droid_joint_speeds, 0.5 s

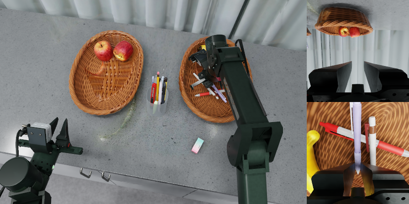R joints 12 152 140 -62 5 -24, 562 -141 24, 30 -4 -95, -56 80 -20, 9. L joints 20 38 8 18 20 5, 284 292 159, 98 0 -19, 0 100 -1, 25. Camera 93 10 775, 42 5 -90, 14 -99 1

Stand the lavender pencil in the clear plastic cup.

[0.00, -0.01, 0.19, -0.17, -0.01, 0.00, 1.00, 0.00, 0.00, 0.00, 0.00, 0.00, 0.00, 0.70]
